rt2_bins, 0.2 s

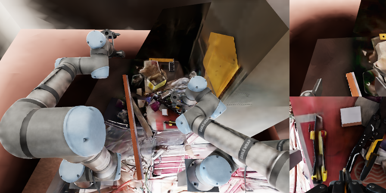R 337 -230 78, 3 0 -100, 100 -8 3, 6. L 618 194 251, 53 -5 -85, -5 -100 3, 87. Camera -84 -8 960, 51 1 -86, 2 -100 0

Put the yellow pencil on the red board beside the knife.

0 126 114 109 129 130 93 255 128 128 128 128 128 128 2
